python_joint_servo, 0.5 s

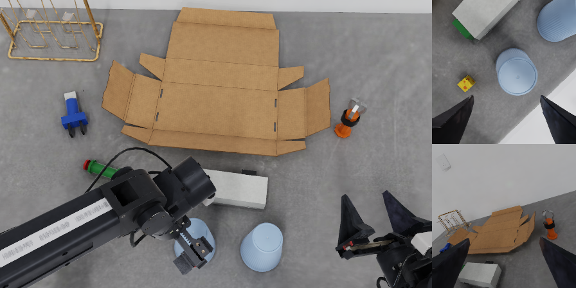R joints 5 5 17 -15 -10 22, 223 -252 227, 96 27 -9, 22 -89 -39, 88. L joints -53 89 76 -67 -3 -2, 194 59 139, 12 -11 -99, -77 -64 -2, 82. Camera 1 -3 853, 45 -1 -89, 1 -100 1
right.servo_j([0.089, 0.082, 0.289, -0.261, -0.174, 0.386])
right.gripper.move(0.088)
left.servo_j([-0.926, 1.554, 1.321, -1.162, -0.050, -0.040])
left.gripper.move(0.082)

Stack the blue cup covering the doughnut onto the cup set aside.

left.servo_j([-0.956, 1.605, 1.381, -1.163, -0.040, 0.002])
left.gripper.move(0.083)
